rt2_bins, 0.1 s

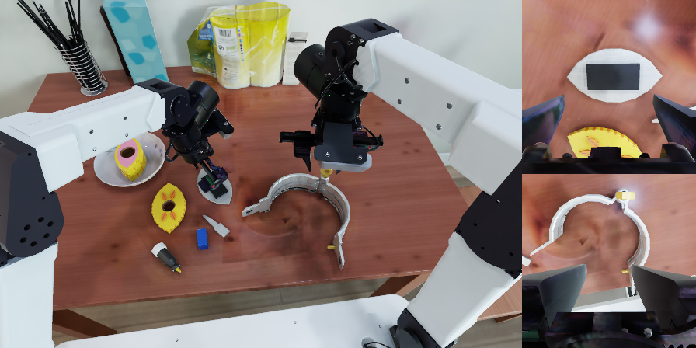R 295 -192 179, -1 -1 -100, -21 -98 1, 48. L 388 48 75, 16 -10 -98, -87 -49 -9, 88. Camera -35 -37 623, 59 -6 -80, -11 -99 0

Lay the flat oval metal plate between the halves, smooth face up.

0 128 128 128 128 128 128 116 129 127 127 130 131 128 0
